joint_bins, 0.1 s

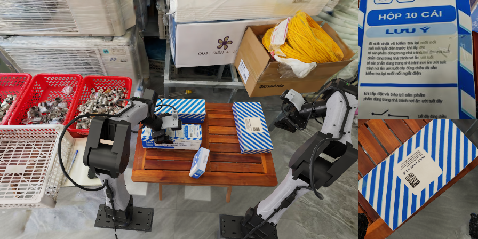R joints -30 117 114 -84 -31 -84, 389 -352 192, 29 43 -86, 81 -58 -1, 93. L joints -8 107 70 -46 35 76, 337 88 72, 2 -58 -81, -100 -5 1, 78. Camera -81 39 867, 53 2 -85, 8 -100 2

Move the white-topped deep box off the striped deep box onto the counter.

128 128 128 128 128 128 255 128 129 124 133 127 127 159
